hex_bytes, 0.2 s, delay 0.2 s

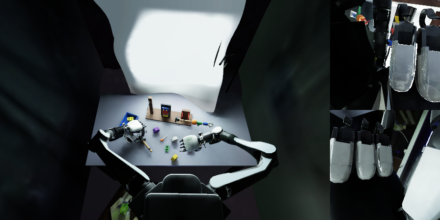R 159 1152 388, -1 88 -47, 99 8 12, 56, tips 41 117 75, 45 35 81, 22 79 11, 36 77 -2, 48 77 -19. L -172 1223 500, 47 77 -43, 70 -3 71, 25, tips 21 -98 80, 21 -47 81, 16 -73 18, 32 -72 8, 49 -71 -4. Camera 1248, 0 86 51, 100 0 0

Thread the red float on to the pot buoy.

80881384C7FF74285A533800800800800800800800800800800800800800800800800800800800800800E48800800800800800800800800800800800800800800800
